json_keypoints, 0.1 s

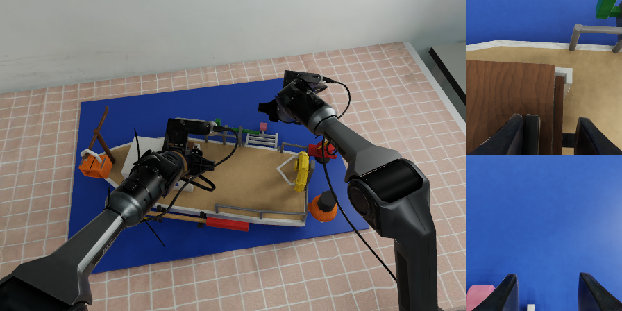R 545 -220 78, 46 -16 -87, -33 -94 0, 35. L 436 46 125, 58 -20 -79, -34 -94 0, 31. Camera 14 24 779, 53 -10 -84, -19 -98 0
{"right": {"points": [490.1, -200.7, 182.8, 554.4, -193.9, 78.1, 536.2, -245.6, 77.9]}, "left": {"points": [366.0, 70.9, 219.6, 427.0, 22.4, 124.9, 444.2, 70.4, 125.1]}}

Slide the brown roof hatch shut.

{"right": {"points": [490.0, -200.7, 182.6, 554.4, -193.4, 77.9, 535.9, -246.0, 77.7]}, "left": {"points": [364.0, 61.8, 222.6, 424.9, 13.0, 127.7, 442.6, 62.3, 128.2]}}
